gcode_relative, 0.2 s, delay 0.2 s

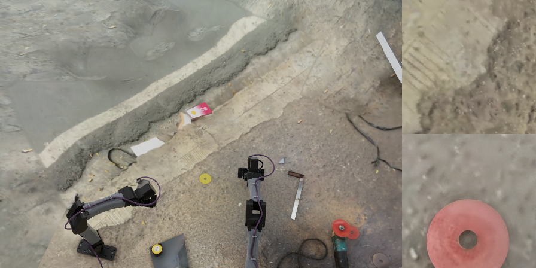R 623 -302 38, 61 7 -79, 14 -99 2, 93. L 269 214 156, 51 6 -86, 9 -100 -1, 92. Camera -558 -292 1995, 57 14 -81, 24 -97 0

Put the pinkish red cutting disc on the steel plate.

T1 G91 G1 X0.3 Y0.0 Z-0.3 A0.0 B0.0 C0.0 S93.0
T2 G91 G1 X0.0 Y0.0 Z0.0 A0.0 B0.0 C0.0 S92.9
